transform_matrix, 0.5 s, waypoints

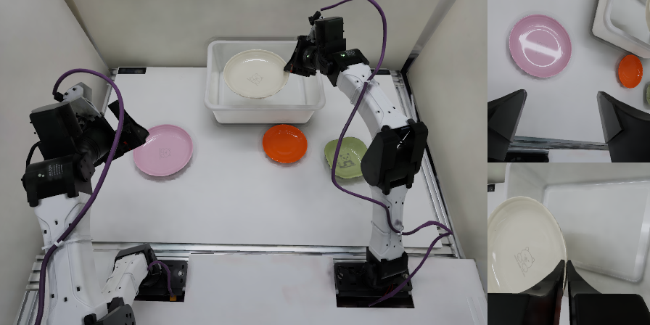R 572 -82 219, 72 40 -57, 16 -89 -43, 3. L 262 320 296, 81 -6 -59, 23 -88 41, 87. Camera -98 45 877, 46 1 -89, 1 -100 0
right matrix: 0.679 0.157 0.717 0.572 -0.220 -0.888 0.403 -0.082 0.701 -0.431 -0.568 0.219; gripper: 0.003
left matrix: 0.545 0.229 0.806 0.262 0.463 -0.884 -0.062 0.320 0.699 0.407 -0.588 0.296; gripper: 0.087

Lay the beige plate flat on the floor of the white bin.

right matrix: 0.630 0.074 0.773 0.629 -0.271 -0.912 0.309 -0.081 0.728 -0.404 -0.554 0.189; gripper: 0.000
left matrix: 0.547 0.230 0.805 0.262 0.463 -0.884 -0.062 0.320 0.698 0.406 -0.590 0.296
